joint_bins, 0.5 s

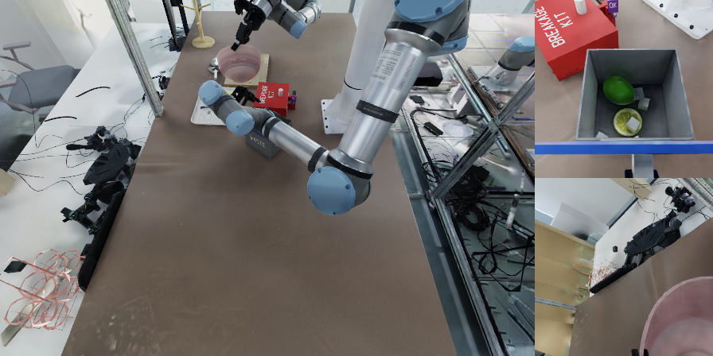R joints 37 -50 104 -48 92 94, 547 21 387, 56 66 -50, 0 -60 -80, 5. L joints -57 -113 -95 -100 -156 78, 484 289 193, -31 -39 -87, -79 61 1, 15. Camera 377 1125 1005, 2 -58 -81, -100 -3 0

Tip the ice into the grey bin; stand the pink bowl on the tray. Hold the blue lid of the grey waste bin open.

124 140 105 123 118 107 0 128 128 128 128 128 128 0
